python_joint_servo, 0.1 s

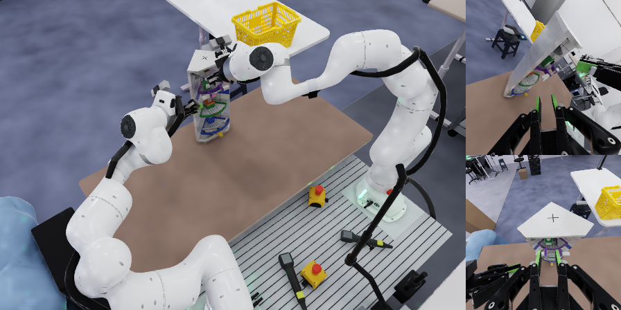R joints -5 10 57 -95 -54 123 74, 572 27 385, 76 -2 -65, -2 -100 1, 36. L joints -105 -64 77 -131 31 156 -16, 552 132 299, 27 -84 -46, -42 -54 73, 30. Camera -274 578 1171, 50 -38 -78, -60 -80 0
right.servo_j([-0.091, 0.168, 0.993, -1.657, -0.950, 2.150, 1.290])
right.gripper.move(0.036)
left.servo_j([-1.833, -1.120, 1.345, -2.294, 0.533, 2.715, -0.285])
left.gripper.move(0.030)

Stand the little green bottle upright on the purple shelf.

right.servo_j([-0.108, 0.110, 1.004, -1.675, -0.886, 2.145, 1.265])
